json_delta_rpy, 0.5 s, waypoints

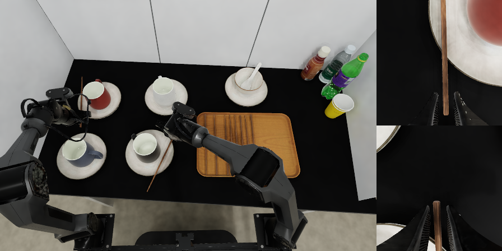R 328 36 40, 31 8 -95, -38 -90 -20, 16. L 375 407 62, 34 6 -94, 18 -98 0, 15. Camera -25 -16 832, 44 0 -90, 0 -100 0

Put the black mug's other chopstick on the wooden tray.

{"right": {"position": {"x": 0.5, "y": 0.5, "z": 0.1}, "rotation": {"roll": 0.0, "pitch": -0.6, "yaw": 0.1}, "grip": 0.00}, "left": {"position": {"x": -0.3, "y": 0.4, "z": -0.4}, "rotation": {"roll": 0.0, "pitch": 0.4, "yaw": 0.0}, "grip": 0.16}}
